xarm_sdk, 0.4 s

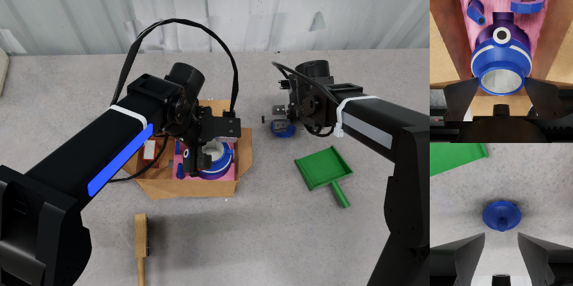R 451 -260 72, 33 -2 -94, 7 100 1, 43. L 387 -48 114, -6 -40 -91, 99 -13 -1, 66. Camera 139 -20 740, 38 -6 -92, -12 -99 1
right.set_servo_cartesian([451.4, -260.0, 71.8, 179.6, 19.4, 176.1])
right.set_gripper_position(400)
left.set_servo_cartesian([386.9, -47.6, 114.0, -179.4, 23.9, 83.0])
left.set_gripper_position(606)

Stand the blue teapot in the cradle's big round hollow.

right.set_gripper_position(398)
left.set_servo_cartesian([389.2, -46.6, 105.3, -180.0, 23.9, 82.2])
left.set_gripper_position(229)
